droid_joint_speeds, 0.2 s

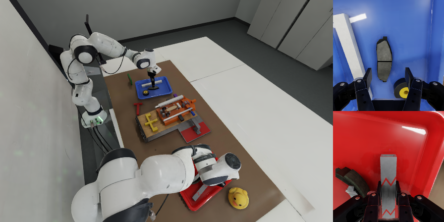R joints 2 14 -10 -121 4 134 -26, 567 -481 34, -2 0 -100, 29 -96 -1, 25. L joints -21 7 20 -123 -6 131 21, 555 436 66, -1 -2 -100, -25 -97 2, 62. Camera 245 -528 951, 26 55 -79, 90 -43 0

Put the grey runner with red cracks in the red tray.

[0.00, 0.00, 0.00, 0.00, 0.00, 0.00, 0.00, 1.00, -0.01, 0.00, 0.01, 0.00, 0.00, 0.01, 0.00, 0.29]
